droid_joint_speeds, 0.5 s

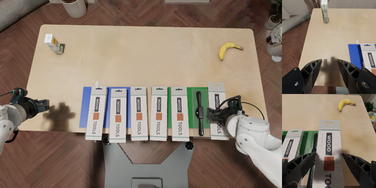R joints -25 -20 4 -106 113 31 -43, 472 -282 91, 51 1 -86, 3 -100 0, 73. L joints 10 -2 6 -96 -101 43 15, 450 470 140, 50 3 -86, 6 -100 0, 42. Camera 293 32 854, 29 3 -96, 7 -100 -1

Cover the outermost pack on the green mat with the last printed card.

[-0.03, -0.19, -0.01, -0.02, 0.05, -0.10, -0.19, 0.16, 0.00, 0.00, 0.00, 0.00, 0.00, 0.00, 0.00, 0.47]
